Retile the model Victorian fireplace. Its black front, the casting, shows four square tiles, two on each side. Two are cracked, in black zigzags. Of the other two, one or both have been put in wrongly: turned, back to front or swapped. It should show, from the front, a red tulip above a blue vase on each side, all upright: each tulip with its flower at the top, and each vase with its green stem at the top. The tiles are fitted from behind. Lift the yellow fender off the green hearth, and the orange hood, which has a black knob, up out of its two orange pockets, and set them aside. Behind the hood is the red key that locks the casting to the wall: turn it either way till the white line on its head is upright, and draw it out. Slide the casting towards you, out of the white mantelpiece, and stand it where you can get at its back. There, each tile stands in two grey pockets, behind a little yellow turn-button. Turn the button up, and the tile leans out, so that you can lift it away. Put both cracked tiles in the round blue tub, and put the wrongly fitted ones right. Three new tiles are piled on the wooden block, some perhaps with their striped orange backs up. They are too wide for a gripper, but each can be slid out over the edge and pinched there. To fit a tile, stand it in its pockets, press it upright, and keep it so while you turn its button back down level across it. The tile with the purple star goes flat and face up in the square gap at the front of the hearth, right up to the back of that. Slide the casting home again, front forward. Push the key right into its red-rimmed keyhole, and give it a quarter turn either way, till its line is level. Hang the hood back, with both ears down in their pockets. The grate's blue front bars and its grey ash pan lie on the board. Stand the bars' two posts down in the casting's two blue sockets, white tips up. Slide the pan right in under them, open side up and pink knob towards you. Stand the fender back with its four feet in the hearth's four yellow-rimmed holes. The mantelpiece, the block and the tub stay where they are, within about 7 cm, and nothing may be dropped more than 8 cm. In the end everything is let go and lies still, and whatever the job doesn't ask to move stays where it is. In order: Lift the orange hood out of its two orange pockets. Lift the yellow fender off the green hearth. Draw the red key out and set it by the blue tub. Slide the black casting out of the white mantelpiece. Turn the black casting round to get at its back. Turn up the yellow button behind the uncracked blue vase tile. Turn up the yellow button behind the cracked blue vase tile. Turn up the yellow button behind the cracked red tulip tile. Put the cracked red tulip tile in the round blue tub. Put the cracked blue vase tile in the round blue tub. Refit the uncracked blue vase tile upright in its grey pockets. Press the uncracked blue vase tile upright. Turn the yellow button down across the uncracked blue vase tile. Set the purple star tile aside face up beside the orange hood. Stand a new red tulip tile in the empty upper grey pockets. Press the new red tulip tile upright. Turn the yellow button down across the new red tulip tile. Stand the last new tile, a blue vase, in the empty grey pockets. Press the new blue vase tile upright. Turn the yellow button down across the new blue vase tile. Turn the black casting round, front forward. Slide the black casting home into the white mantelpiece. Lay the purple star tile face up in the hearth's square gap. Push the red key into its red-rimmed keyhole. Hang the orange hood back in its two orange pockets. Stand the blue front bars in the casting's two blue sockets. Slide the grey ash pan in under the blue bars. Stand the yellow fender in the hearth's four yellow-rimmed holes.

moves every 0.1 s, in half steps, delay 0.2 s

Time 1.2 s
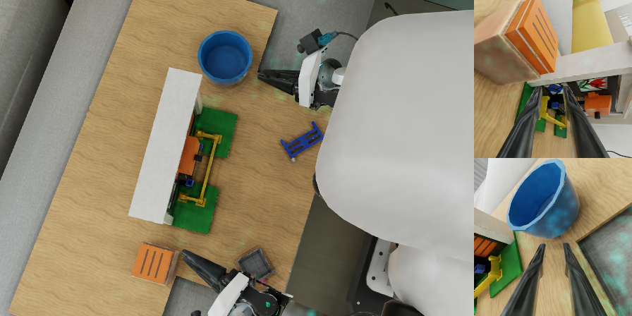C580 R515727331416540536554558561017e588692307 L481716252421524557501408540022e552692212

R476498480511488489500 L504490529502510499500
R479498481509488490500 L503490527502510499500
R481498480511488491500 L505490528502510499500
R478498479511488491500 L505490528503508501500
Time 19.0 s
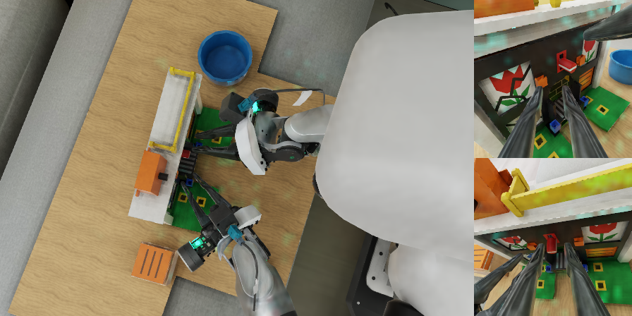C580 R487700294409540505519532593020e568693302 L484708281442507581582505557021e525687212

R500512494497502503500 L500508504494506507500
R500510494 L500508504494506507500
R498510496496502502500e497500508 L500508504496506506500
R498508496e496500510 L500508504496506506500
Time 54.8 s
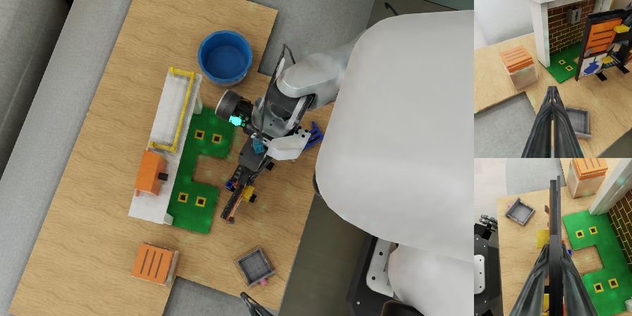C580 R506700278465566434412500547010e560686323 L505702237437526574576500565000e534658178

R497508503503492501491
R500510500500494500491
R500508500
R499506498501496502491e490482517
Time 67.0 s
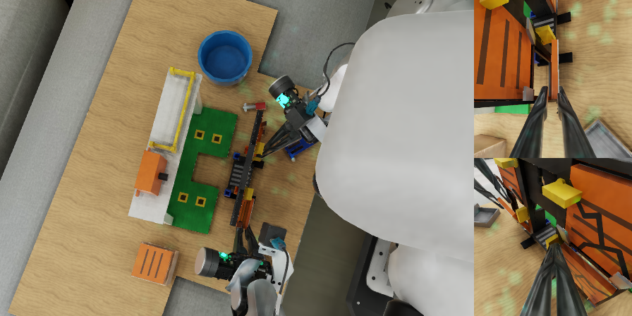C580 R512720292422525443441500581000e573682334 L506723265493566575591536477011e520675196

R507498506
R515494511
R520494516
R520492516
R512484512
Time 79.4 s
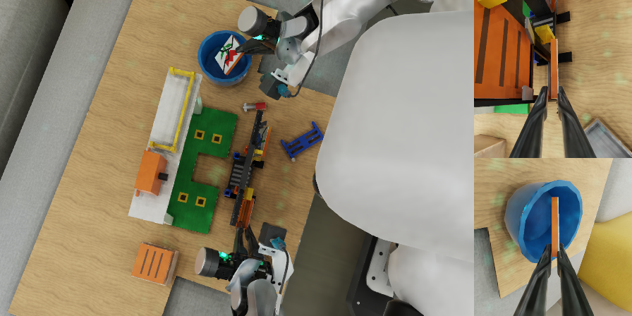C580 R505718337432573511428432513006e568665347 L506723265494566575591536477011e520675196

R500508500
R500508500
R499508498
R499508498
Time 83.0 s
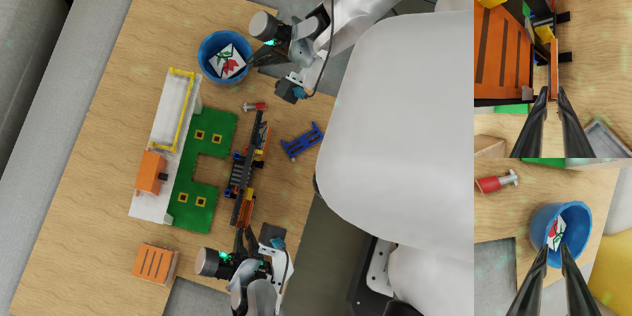C580 R510718331435576499425436516012e571663348 L506723265494566575591536477011e520675196

R511502474480490493500
R509502475481490495500
R507504475481492495500
R509506475481492495500
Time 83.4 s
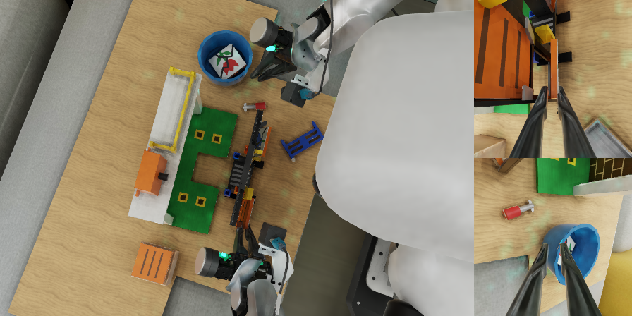C580 R512718325439577483421441519012e571663348 L506723265494566575591536477011e520675196

R509504475481492495500
R509504475482492493500
R509504475482492494500
R509502475481492495500
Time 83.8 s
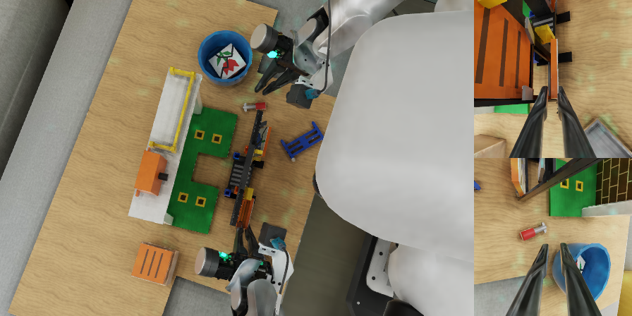C580 R514719318444575466417448522012e571664347 L506723265494566575591536477011e520675196

R510504476482492494500
R505502487490496496500
R503502488490496496500
R504502483486494497500
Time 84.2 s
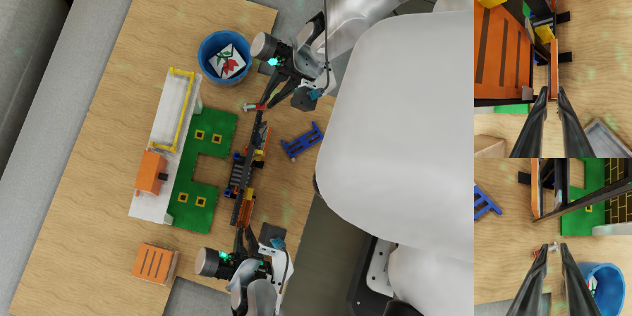C580 R516720313449572454414454523012e570665347 L506723265494566575591536477011e520675196

R505502485488494497500
R505502487490496496500
R505502485490496498500
R505502487490496498500
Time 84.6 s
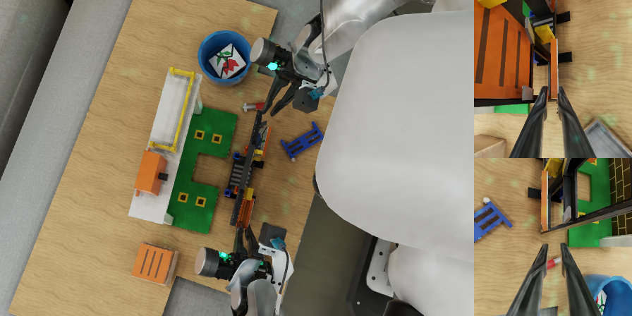C580 R517720310453569445412458523012e570666346 L506723265494566575591536477011e520675196

R502502490490496498500
R501504491495498498500
R499506492497500499500
R497506493497500499500
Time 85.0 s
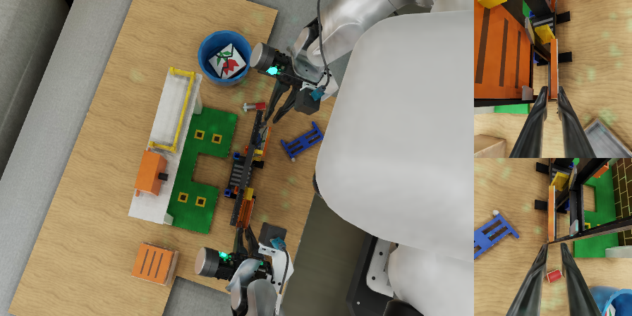C580 R518720307456566440411461522012e569667346 L506723265494566575591536477011e520675196

R498504494497500499500
R498504494496500500500
R498504496
R499502498
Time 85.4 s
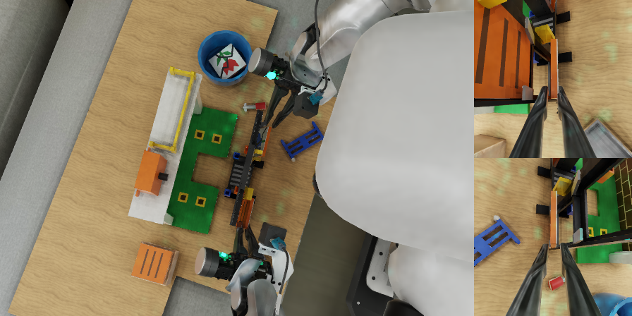C580 R517721305457565438410462522012e568669345 L506723265494566575591536477011e520675196

R499502498
R497504497
R497504497
R497504499
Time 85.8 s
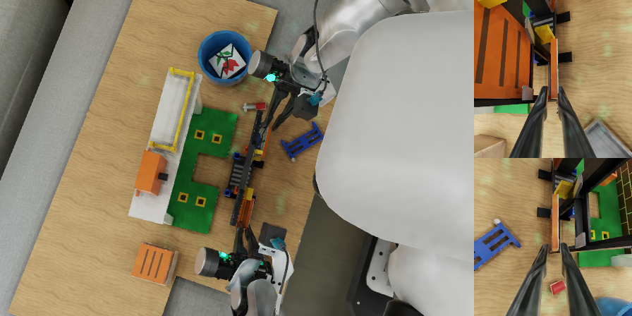C580 R517722304457565437410462523012e568669344 L506723265494566575591536477011e520675196

R497504499
R496504500
R496506500
R497506499
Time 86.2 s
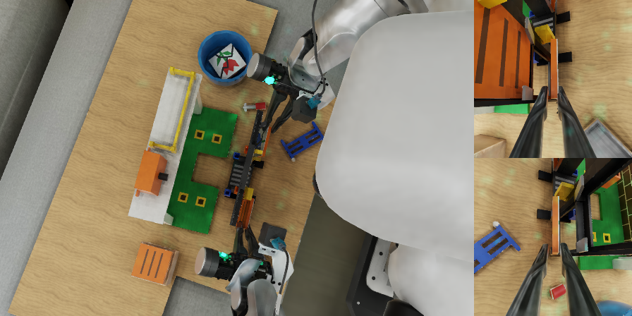C580 R517722303457564437410462523012e567670344 L506723265494566575591536477011e520675196

R497504497
R497504497
hold
hold
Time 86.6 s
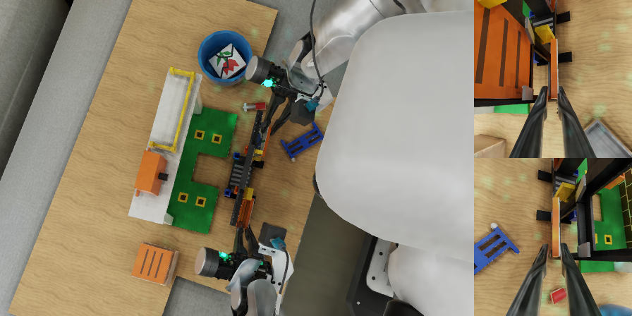C580 R516723302457564437410462523012e567671343 L506723265494566575591536477011e520675196

hold
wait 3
R499500503500498500487
R498500501500498500487
R500498500500500500495
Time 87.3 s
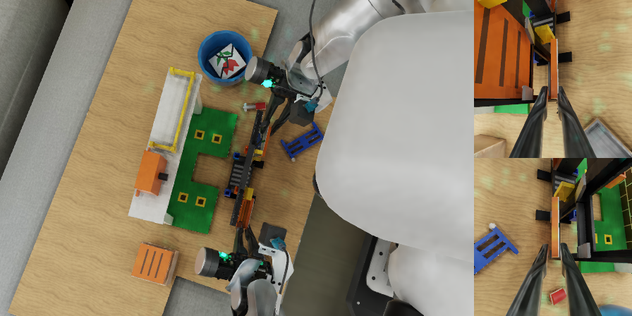C580 R516724302457565437410462523009e566671343 L506723265494566575591536477011e520675196

R500498500500500500495
R500498500500500500495
hold
hold
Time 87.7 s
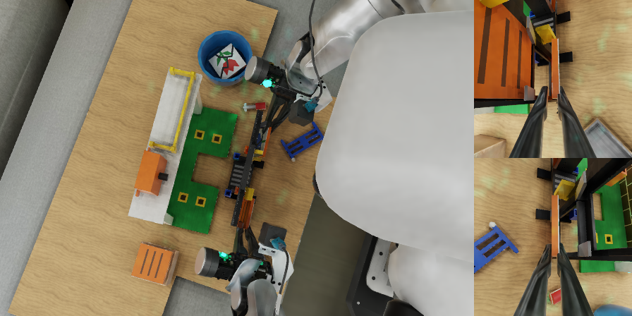C580 R516724303457565437410462523005e566671343 L506723265494566575591536477011e520675196

R502486499
R504476498
R504472500
R506470500
R511474500
R513476501
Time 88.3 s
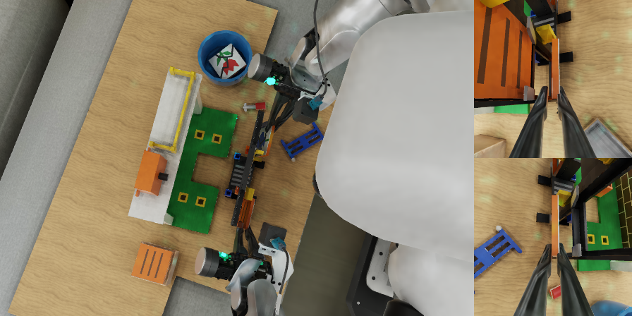C580 R518720302457565437410463523005e568669345 L506723265494566575591536477011e520675196

R515478509503496501495
R514480513505494502495
R515480515505492502495
R515480515505492502495
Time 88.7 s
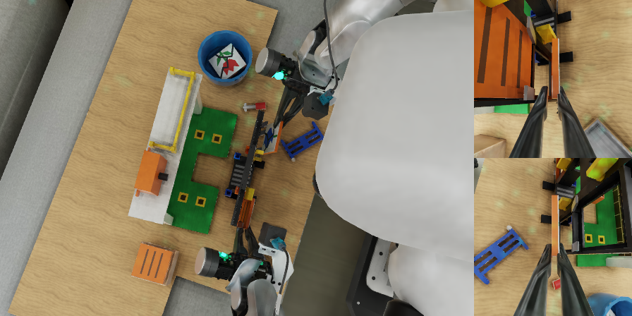C580 R521715303458566437410462521005e571665347 L506723265494566575591536477011e520675196

R515480515506494504495
R514480513505494502495
R513480514505494502495
R511480517506494504495
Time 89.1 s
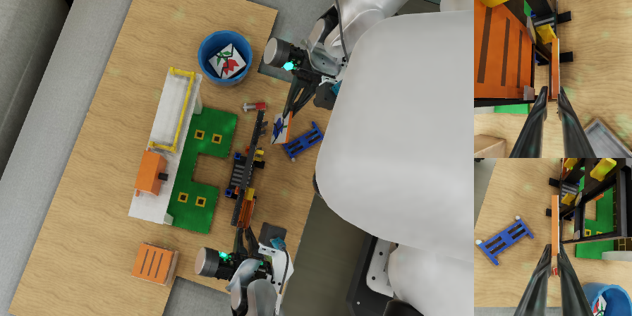C580 R524712307461568438409461514005e574660349 L506723265494566575591536477011e520675196

R507482521509496505495
R503484523511500506495
R498488525514504507495
R492490527516506506495
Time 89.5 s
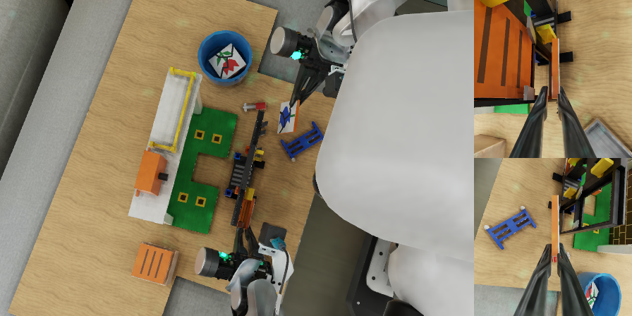C580 R527708310461571441410458509005e577656350 L506723265494566575591536477011e520675196

R487492525516508506495
R485494526517510508495
R482496525517510508495
R480496524517510508495
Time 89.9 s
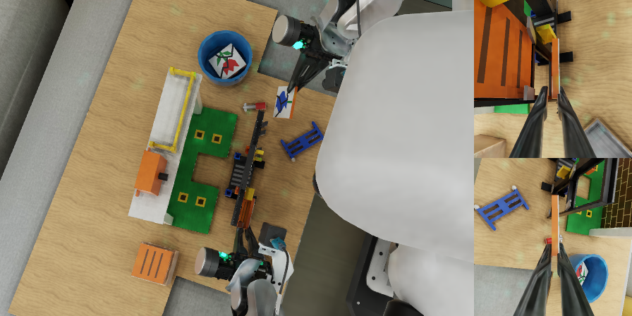C580 R525707316455575452412453509006e579654351 L506723265494566575591536477011e520675196

R479498522514512507495
R479498522514512507495
R478498520514512507495
R479500522517512508495
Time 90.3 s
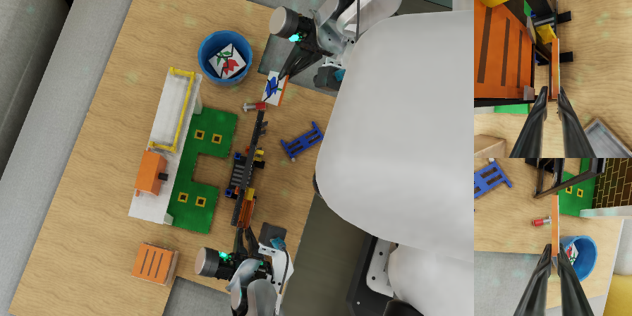C580 R522707321448578465415448510006e579654351 L506723265494566575591536477011e520675196

R479500522517512508495
R479500522514512507495
R476500521514512507495
R476500521514512507495
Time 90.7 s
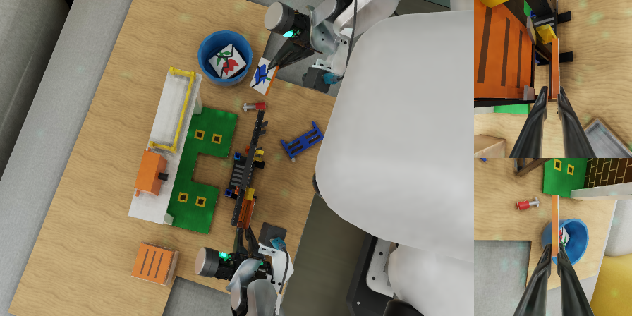C580 R518708326442579480419443512006e578655351 L506723265494566575591536477011e520675196

R478500520514512507495
R479500522517514508495
R479500522517512508495
R478502520514510507495
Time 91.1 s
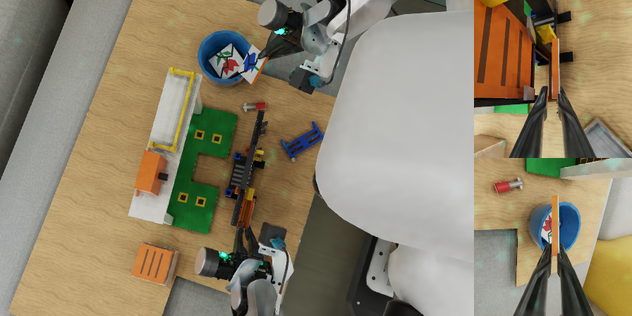C580 R514708330438578492422439513006e576656350 L506723265494566575591536477011e520675196

R477508518511510506495
R478512516509510505495
R488506507505504502495
R493510503503502501495
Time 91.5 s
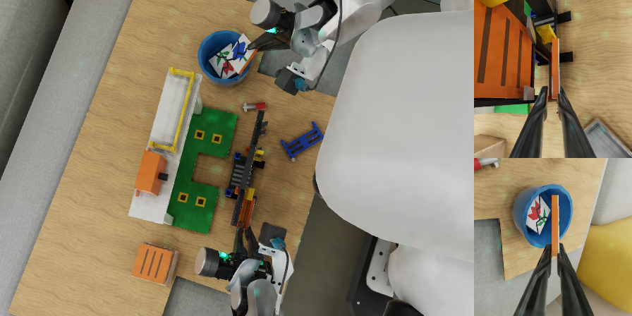C580 R509710335433574507427433513006e573659349 L506723265494566575591536477011e520675196

R489514505
R491514504503502501495
R494514502
R494516500
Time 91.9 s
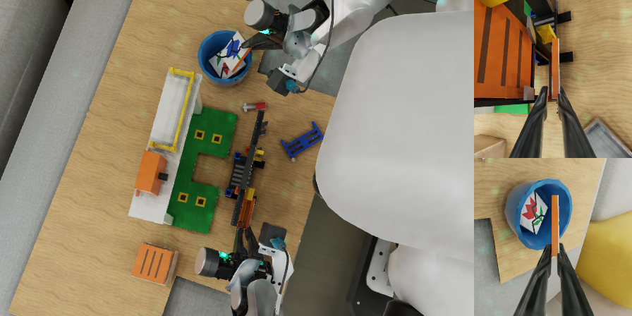C580 R507712336433573510428432513006e571661349 L506723265494566575591536477011e520675196

R494514500
R496512500
R496512500
R496510500
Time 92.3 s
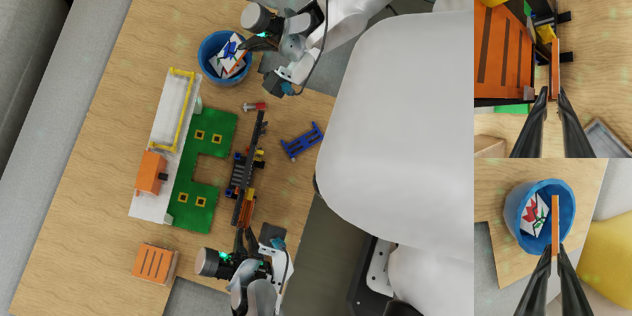C580 R506715336433573511428432512006e569663348 L506723265494566575591536477011e520675196

R496508500
R497508499
R497508499
R497508499
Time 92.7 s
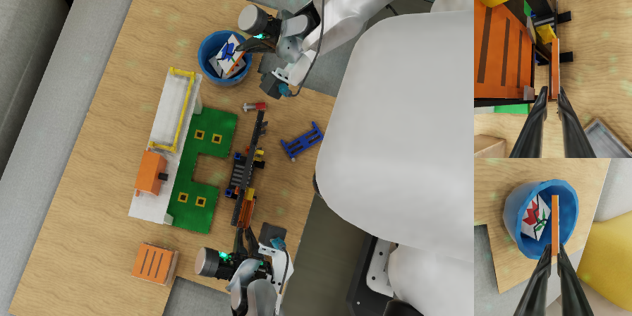C580 R505716337433573511428432512006e568664347 L506723265494566575591536477011e520675196

R497506499
R498506501
R498506501
R497506499
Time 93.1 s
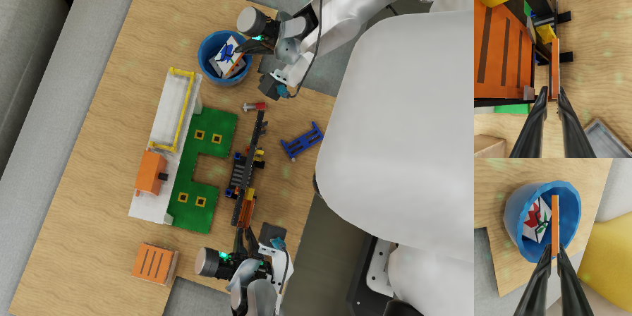C580 R504718337433573511428432512006e568665346 L506723265494566575591536477011e520675196

R497506499
R497506499
R497506499
R497506499
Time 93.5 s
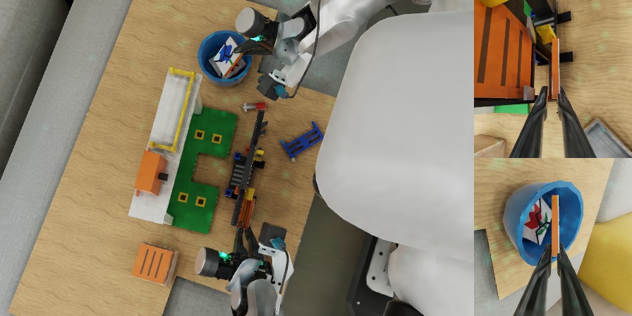C580 R504719337433573511428432512006e567666346 L506723265494566575591536477011e520675196

R498506501
R498506501
R497504499
hold
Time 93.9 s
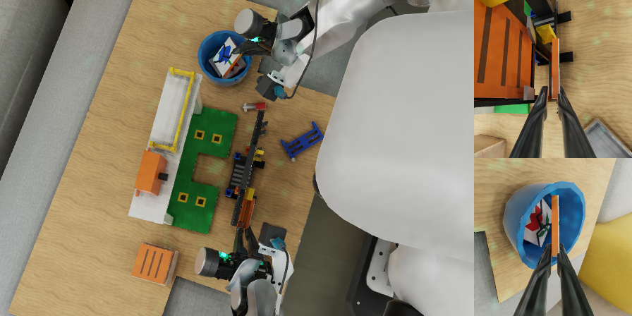C580 R503720337433573511428432512006e567666346 L506723265494566575591536477011e520675196

hold
hold
hold
R500500500500500500517 L500500500500500500489
R500500500500500500517 L500500500500500500489
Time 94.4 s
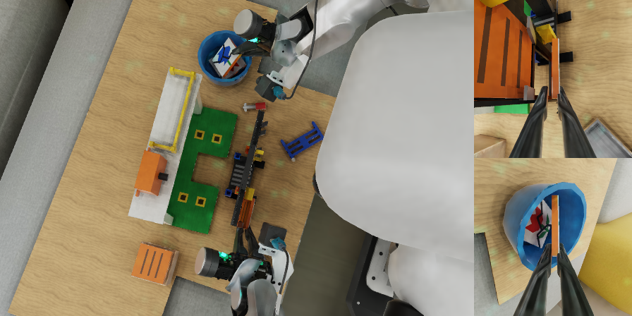C580 R503721337433573511428432512006e566667345 L506723265494566575591536477011e520675196

R500500500500500500512 L500500500500500500495
L500500500500500500495
L500500500500500500495
hold
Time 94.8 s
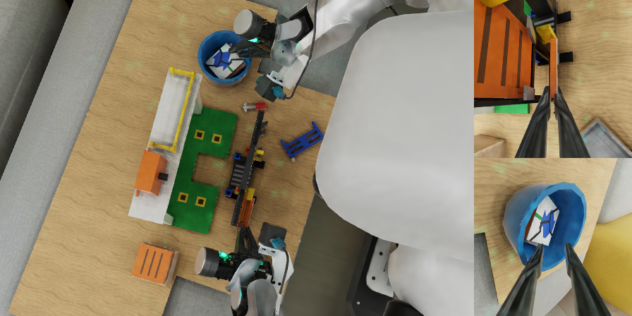C580 R503721337433573511428432512021e566667345 L506723265494566575591536477005e520675196

hold
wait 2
R508492499 L502490499501500502495
R516484497 L504478498
R518480497 L506472498502500504495
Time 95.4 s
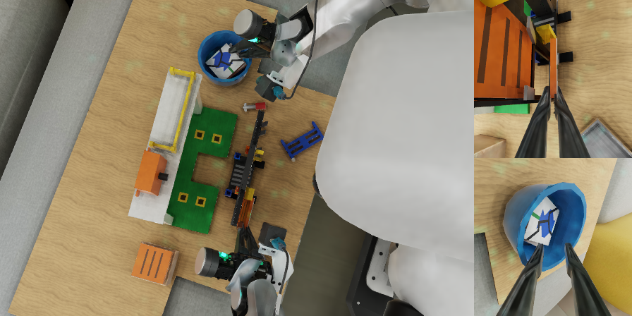C580 R503720337433573511428432512021e567666346 L506723265494566575590536476005e520675196

R518480497 L507474497
R518480492498498505500 L512476493504498498495
R517482489497496508500 L514478492505496496495
R515486483498492510500 L515480489513494486495
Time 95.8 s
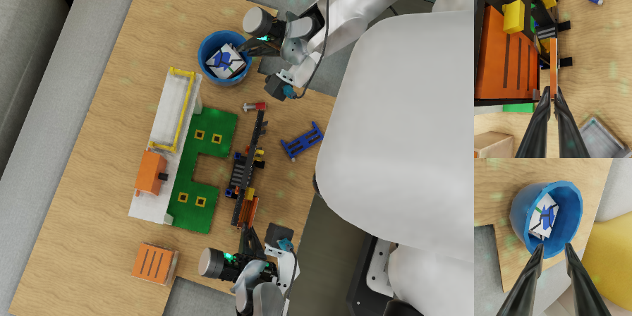C580 R507717336432573511429431512021e570664347 L508717264493565576590537477005e520673193

R510488478497490514500 L514482487522490475495
R511490476495492515500 L511484485522488475495
R511490476495492515500 L511482485524488475495
R512490477495490515500 L511482485523488473495
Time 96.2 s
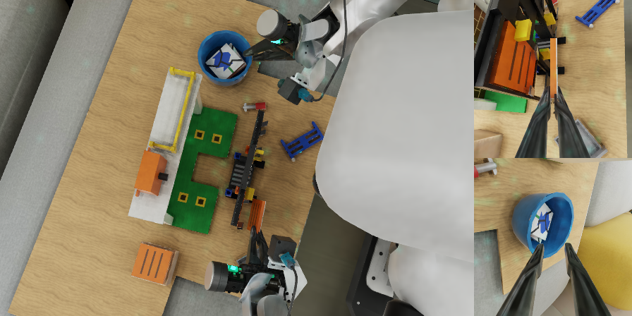C580 R509713332425566505435425510021e573662348 L511713262496556583595528485005e522670190

R512490477495490515500 L509484485521486474495
R511490476495490515500 L509484490522486475495
R511490474495490515500 L508484492521486474495
R510488476495490515500 L507484495521484474495
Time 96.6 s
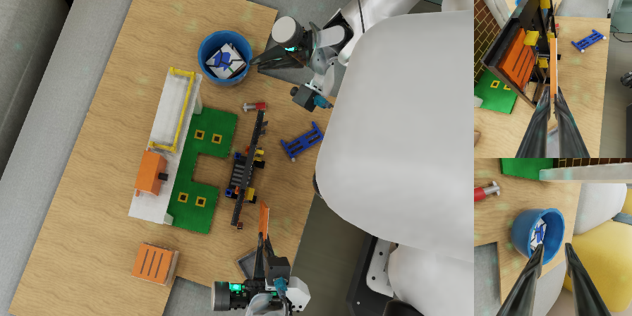C580 R512711327417556498444418508021e576662348 L514709259498541591600509498005e524668186

R510488476494490518500 L506482498521484474495
R510490476494490518500 L505482502520484474495
R511490474495490515500 L504482505520484474495
R508488473496490517500 L503482507521484474495
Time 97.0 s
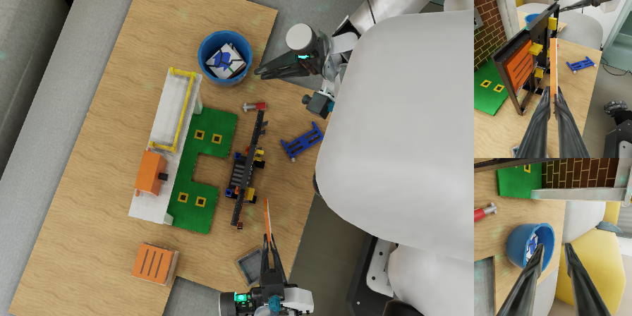C580 R513708322411545490454411507021e577663348 L515705259494526596599489509005e527668185

R506488474494490518500 L502480510521484472495
R506488474494488516500 L503480512521482472495
R506488474494488518500 L503480512521482474495
R507490475494490518500 L501480513519482473495
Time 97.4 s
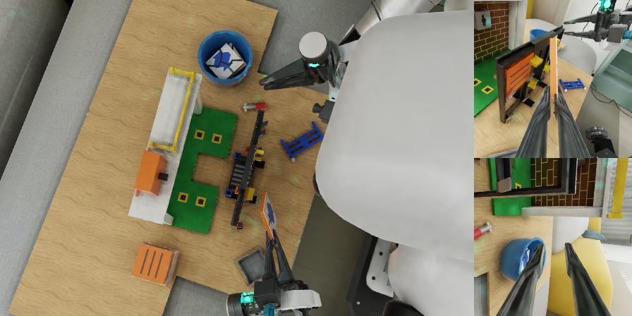C580 R515706317407533482466406507021e578664348 L515701260486514598593467518005e529670185

R507490475494490518500 L500480515519482473495
R505488476494490518500 L499480518519482473495
R505488476496490517500 L497480519517482473495
R504490474497488519500 L498480520516482476495
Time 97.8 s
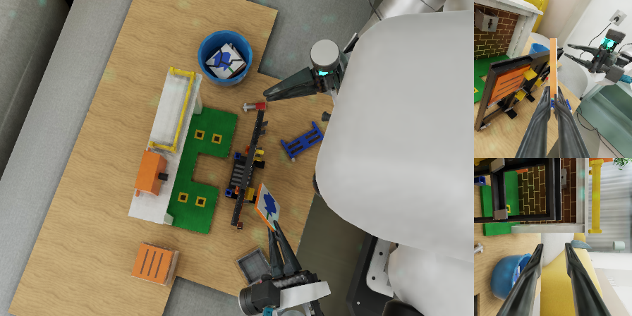C580 R516703311406519473478403509021e578666347 L515697263475504597581446524005e531673186

R504490474495488519500e510522487 L496482521516484476495
R502488475494490518500e513522486 L494484522514484477495
R503488477494490518500 L494484522513484479495e523526518
R501488478495490519500 L495484524511486480495
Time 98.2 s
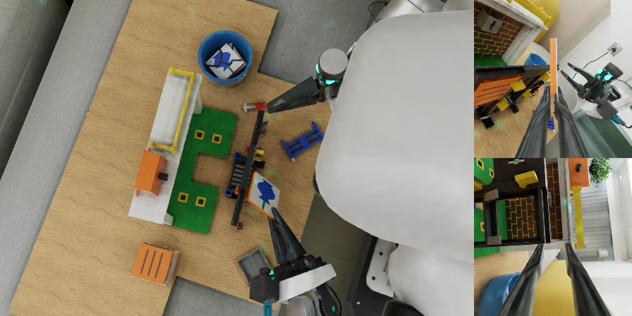C580 R517700306407504464492401510021e579669345 L514694267463499593566429526005e534677189

R501488476495490519500 L494486522509486481495
R501486476495488519500 L494484522510486483495
R499486477495488519500 L495486524510488483495
R497486477495490519500e508526479 L495486524511488480495
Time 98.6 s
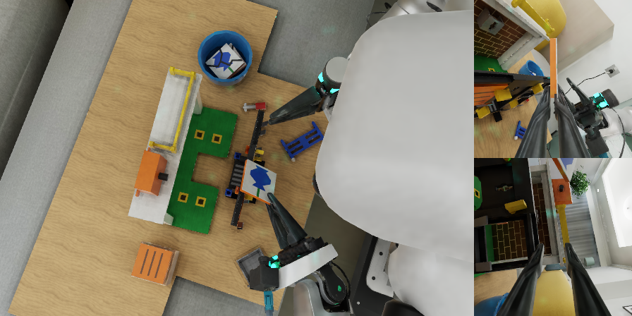C580 R517697300410489457505401514021e579673342 L513691272453499588552419527006e537682193

R497486477495490519500e510528476 L493486520510488483495
R499494487496496510500 L495490513507492491495
R497492488496494510500 L497490512505492491495
R498490486497492512500 L495490515505490487495
